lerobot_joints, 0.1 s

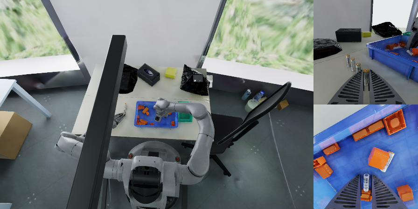R joints 25 -19 -126 -89 -6 -9 57, 558 -67 22, 25 -11 -96, 40 92 0, 26. L joints -3 70 147 -83 -80 -54 -12, 533 287 41, 75 -57 -34, -61 -79 0, 12. Camera -133 -47 1361, 52 3 -86, 7 -100 1
{"right_j1.pos": 25.1, "right_j2.pos": -19.0, "right_j3.pos": -125.6, "right_j4.pos": -88.8, "right_j5.pos": -6.2, "right_j6.pos": -8.7, "right_j7.pos": 57.3, "right_grip.pos": 21, "left_j1.pos": -2.6, "left_j2.pos": 70.5, "left_j3.pos": 146.8, "left_j4.pos": -82.5, "left_j5.pos": -80.0, "left_j6.pos": -54.1, "left_j7.pos": -12.3, "left_grip.pos": 10}

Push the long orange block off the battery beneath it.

{"right_j1.pos": 25.0, "right_j2.pos": -18.8, "right_j3.pos": -125.5, "right_j4.pos": -88.0, "right_j5.pos": -5.9, "right_j6.pos": -7.8, "right_j7.pos": 57.5, "right_grip.pos": 0, "left_j1.pos": -2.6, "left_j2.pos": 70.5, "left_j3.pos": 146.8, "left_j4.pos": -82.5, "left_j5.pos": -80.0, "left_j6.pos": -54.1, "left_j7.pos": -12.3, "left_grip.pos": 25}
